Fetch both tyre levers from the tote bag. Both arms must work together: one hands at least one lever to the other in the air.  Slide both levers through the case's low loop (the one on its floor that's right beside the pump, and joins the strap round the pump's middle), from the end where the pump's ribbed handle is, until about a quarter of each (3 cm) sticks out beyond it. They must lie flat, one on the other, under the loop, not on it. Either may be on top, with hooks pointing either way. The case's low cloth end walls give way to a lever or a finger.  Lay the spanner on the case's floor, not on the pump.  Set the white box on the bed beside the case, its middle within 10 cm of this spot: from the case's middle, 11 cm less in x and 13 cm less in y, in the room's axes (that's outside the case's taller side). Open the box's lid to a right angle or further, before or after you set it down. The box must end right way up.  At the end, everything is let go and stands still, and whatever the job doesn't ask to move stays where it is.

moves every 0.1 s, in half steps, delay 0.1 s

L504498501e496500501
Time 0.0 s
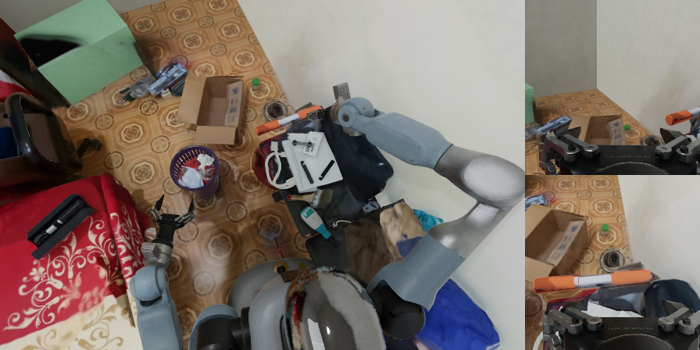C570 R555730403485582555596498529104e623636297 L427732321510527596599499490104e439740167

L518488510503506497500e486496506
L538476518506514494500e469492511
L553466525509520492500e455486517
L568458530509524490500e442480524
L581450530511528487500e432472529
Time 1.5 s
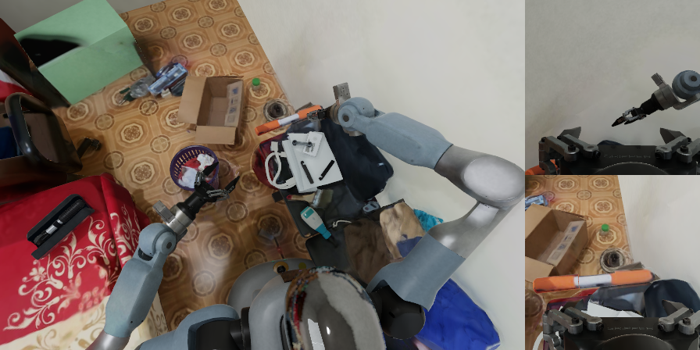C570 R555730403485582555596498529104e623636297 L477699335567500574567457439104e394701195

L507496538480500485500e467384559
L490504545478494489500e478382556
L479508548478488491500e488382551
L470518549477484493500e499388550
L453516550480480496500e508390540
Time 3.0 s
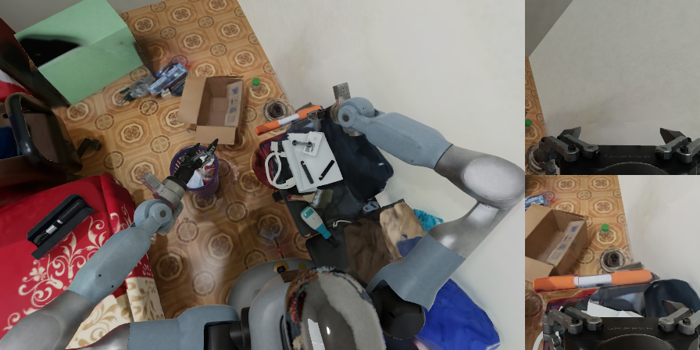C570 R555730403485582555596498529104e623636297 L457702359542518589571433479104e394646218

hold
hold
R494514513500494500460
R488528526503488499460
R483546534501480496460
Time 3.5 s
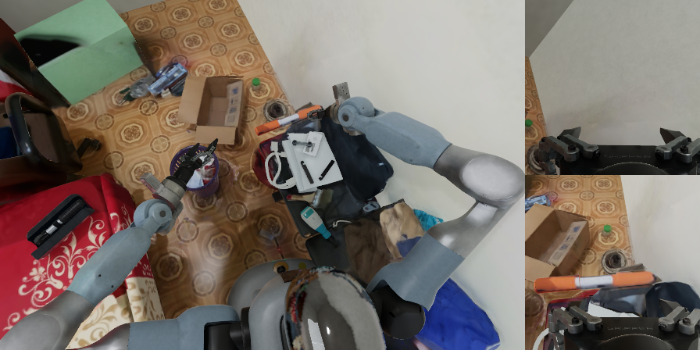C570 R554733405483582555594497533076e621637299 L457701359542518589571433480104e394646218

R478556537501474496464e456510534
R486546531499480496476e456500528
R492546525499478491486
R486550523499470491500
R488560511495468490500
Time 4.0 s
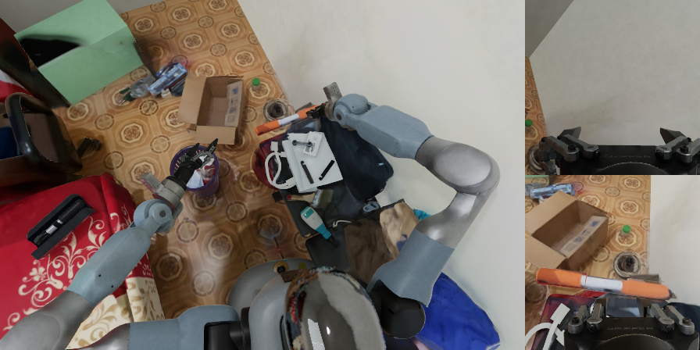C570 R548745412474583550583493555040e612640306 L457701359542518589571433480104e394646218

R494558505493468487500e445506527
R497550497492468487500e438498524
R502546492490468484500
R508542488490472484500
R507540483488472484500
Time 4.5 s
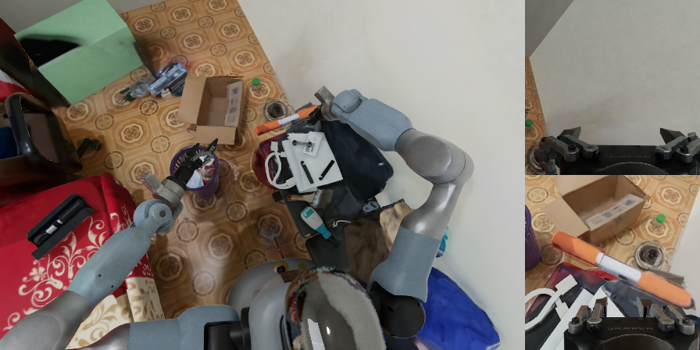C570 R546758409471589534563490577040e600643312 L457701359542518589571433480104e394645218

R510536476486472483500e447504517
R514532475487472481500e445504514
R521526473485474481500
R519522472485478483500
R513514485491486489500
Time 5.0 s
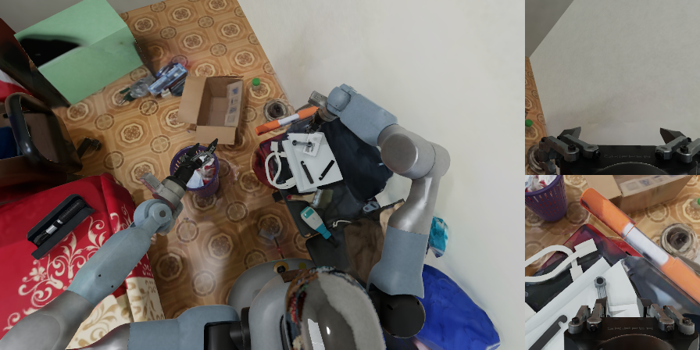C570 R549766401480597514539495592040e589645316 L457701359542518589571433480104e394645218

R511508487493488489500
R516508484493488489500
R511506487492490491500
R512506489494492492500
R509506490496492492500
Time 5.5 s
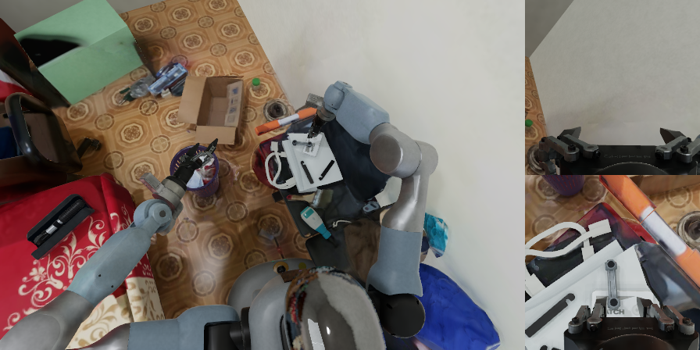C570 R552767397486599507531497595040e585647317 L457701359542518589571433480104e394645218

R508504488494492494500
R510504488494494494500
R511502493496494492500
R506502495497496495500
Re508506502
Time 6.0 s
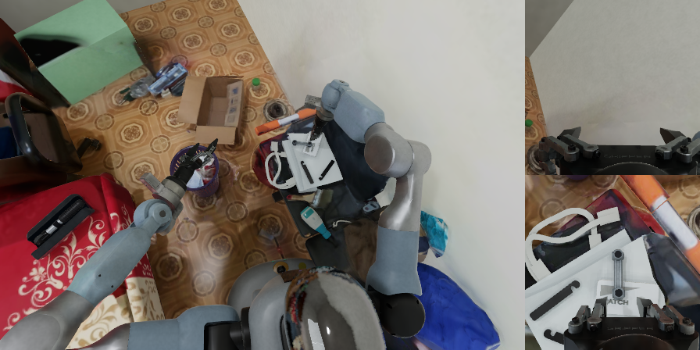C570 R554768395491600502526500597040e582647317 L457701359542518589571433480104e394645218

Re512506502
hold
hold
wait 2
R489522501
R477546505
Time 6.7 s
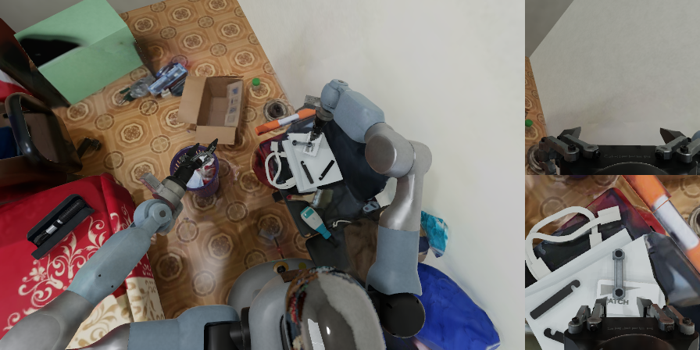C570 R554769395491600503526500596040e582650318 L457701359542518589571433480104e394646218

R465564504
R462566507
R472550508 Le493514496
R479548506 Le493516496
R485550508
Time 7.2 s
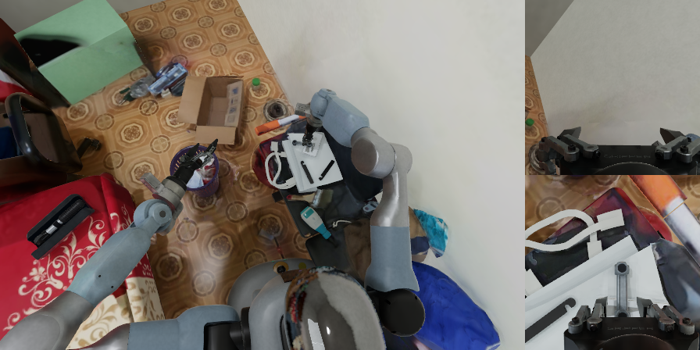C570 R547785397491600502526500597040e578661322 L457702359542518589571433480104e394646218

R487544500e504540508
R492528500e509528505
R494508505501500503460
R499502504502500501460
R501500503500500500470
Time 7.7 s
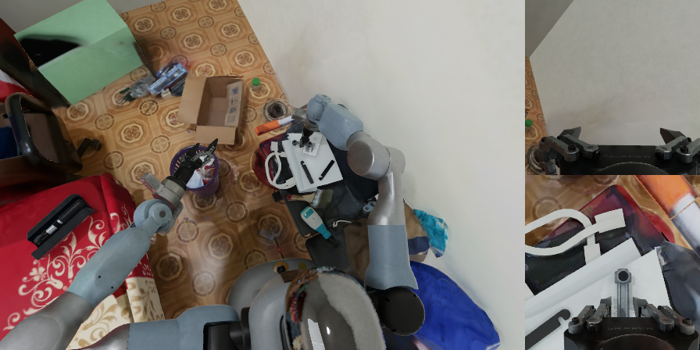C570 R545790397491600502526500597016e578666323 L457702359542518589571433480104e394647218

R500500500500500500484
R501500503500500500484
R500500500500500500484
R498482499 L500500500500500500460
R496464499 L500500500500500500460
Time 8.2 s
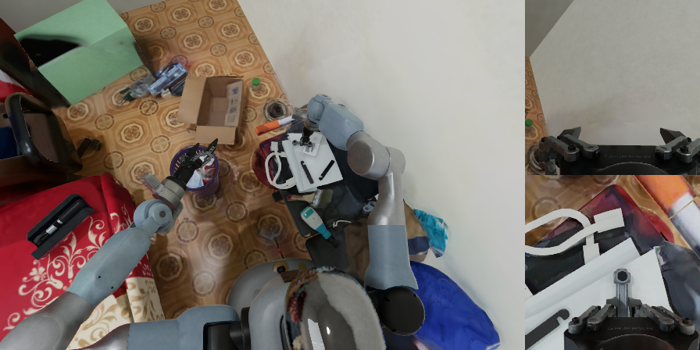C570 R545788396491600502526501597016e578664322 L457702359542518589571433480085e393648217

R485442500501500503490 L500500500500500500460
R476432497503502505490 L500500500500500500467
R475444494500502506490 L500500500501500498479e495512496
R463454491501504511490 L500500500501500498489e495514496
R448458484502508515490
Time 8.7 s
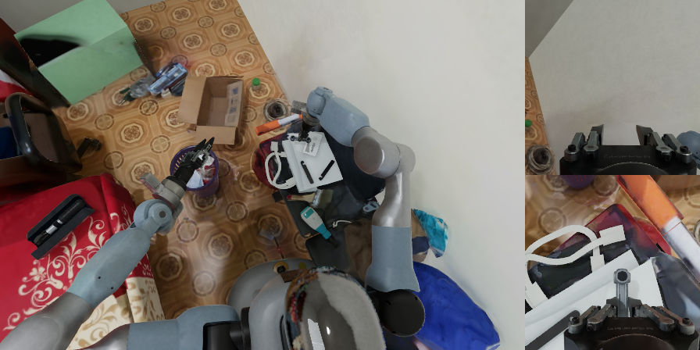C570 R540776395487599503528501596016e580656320 L457701359542517589571432479043e393648217

R440456483503506518490 L499504502
R438456483502506520490 L497504501
R441456481502508520490
R441454481502508520490
R438454483502506520490
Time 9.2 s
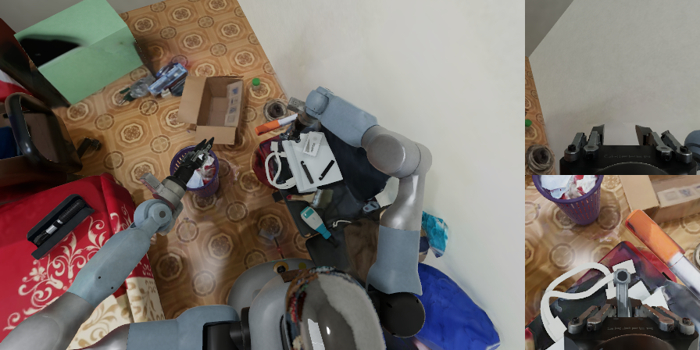C570 R525765392471595508534503594016e586649317 L457702359543517589571432479043e393649217

R440454483502506520490
R438452483503506518490
R440450483503506518490e509470486
R438450483502506520490e505470485
R444452485503508518490
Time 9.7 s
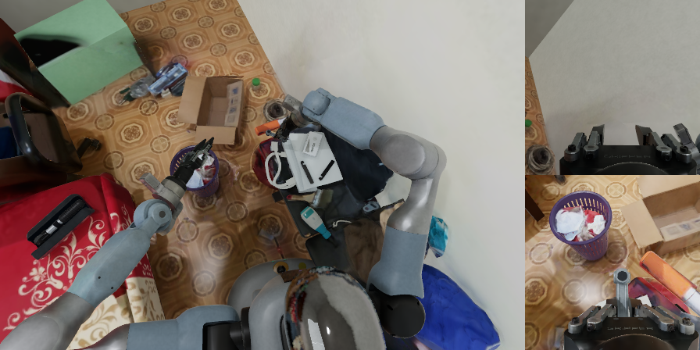C570 R510753388456589512539507592016e590643315 L456702359542517589571432479043e393649217

R468474488501504511490
R466468489503504511490
R455458490503506516490
R440446483502506520490
R464468489500504513490e496484492
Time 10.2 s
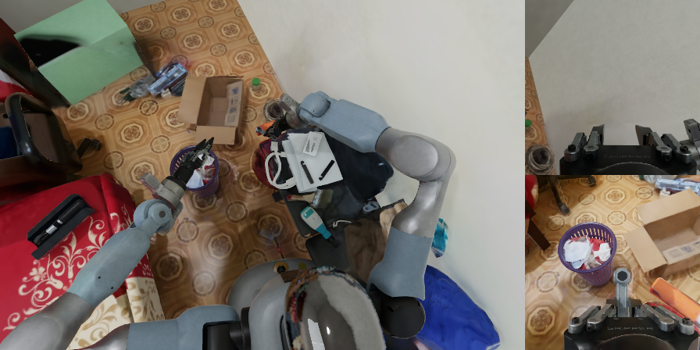C570 R499744386446583517544510589016e593640312 L456702359542517589571432479043e393649217

R466468489501504511490e497482491
R457460491502506513490
R442446486504506520490 Le497510497
R465466491502504513490 Le497510497
R468468488501504511490
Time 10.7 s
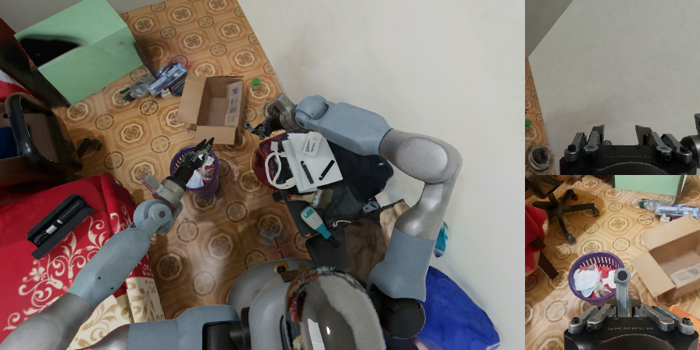C570 R488735383437575522547514587016e594637311 L456701359543517589571432479043e393650217

R457456491502506515490
R443442486504506520490
R446442485504506520490
R447444483502506520490
R448444486503506518490
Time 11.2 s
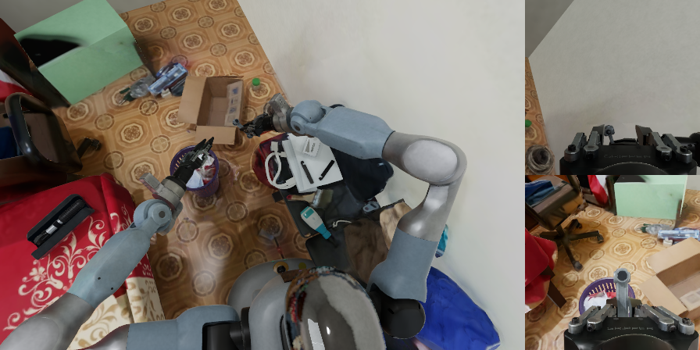C570 R477723381429565527549519585016e596636310 L456701359542517589571432479043e392650217

R448444486503508518490
R448442486502508520490
R448442484502506520490
R454446486503506518490
R460452487503504516490
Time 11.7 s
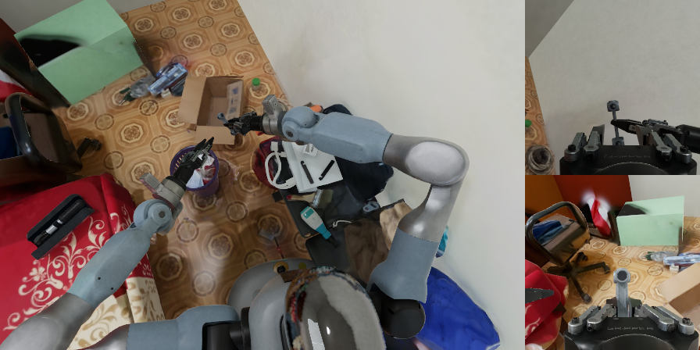C570 R465709378422552534552525582016e596635309 L456702359542517589571432479043e392650217

R466460487502504513490
R471468491501504511490
R476474490501502509490
R485484495
R487488494499500504490
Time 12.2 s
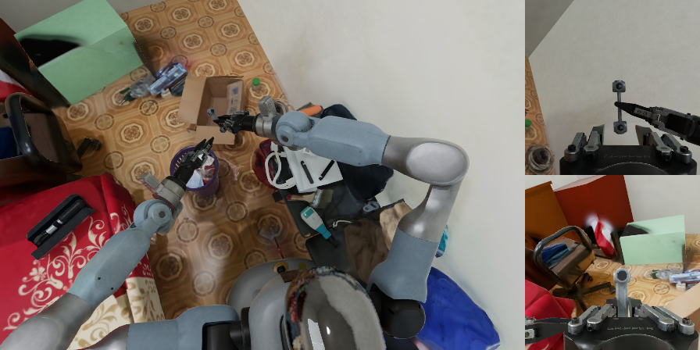C570 R459702376418544537552527581016e596635309 L456702359543517589571432479043e392650217

R487486496499502504490e503510505
R486484498501502504490e505510506
R489486496
R490486497501502504490
R490486497500502506490
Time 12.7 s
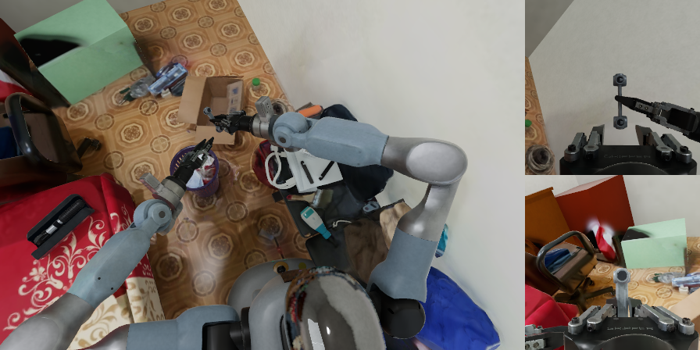C570 R456699376418542539552529580016e596636310 L456702359543517589571432479043e392650217

R491490495
R494494498
R497496501
hold
hold
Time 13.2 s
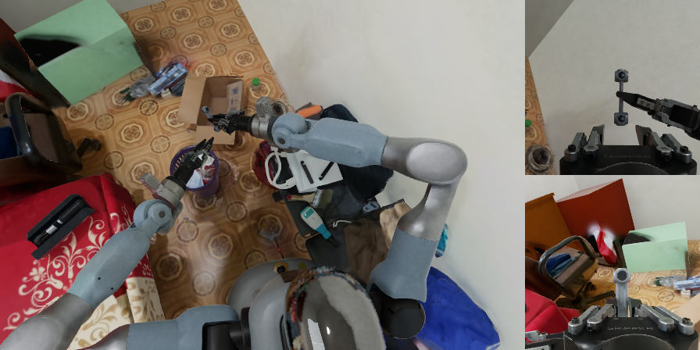C570 R456698376417541539552530580016e596636310 L456702359543517589571432479043e393650218

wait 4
L510500516
L518502531
L514502523
L510504520
L511502524
L513502525
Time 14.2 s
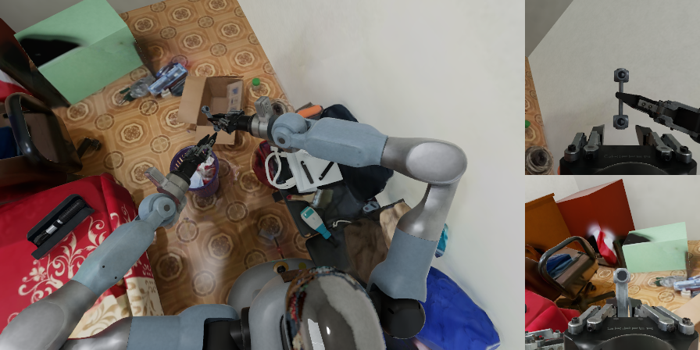C570 R455698376417541539552530580016e595636310 L460702366542517589571432480043e393648225

L510504520e501504523
L510502516e497510516
L505500510
L505500510
L505502512
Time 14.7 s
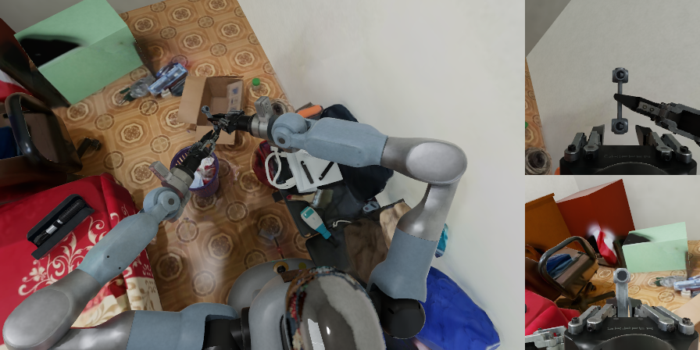C570 R455698376417541539552530580016e595636310 L461703369542517589571432480043e394648230

L508502515
L507502513e498510512
L505500506500502500460e495512503
L499500502500502500460
L497498501500500500469
